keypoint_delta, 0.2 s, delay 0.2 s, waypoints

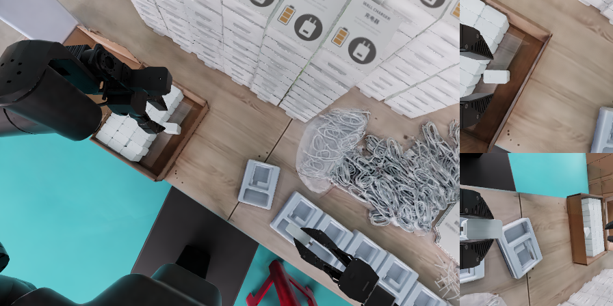R 200 569 -174, -59 68 43, 62 4 78, 28. L -198 565 158, 14 99 -6, -7 -5 -100, 51. Camera 707, 0 99 10, 100 0 0

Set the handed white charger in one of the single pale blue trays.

R497529492538522513503517470 L514544488465506510469499519
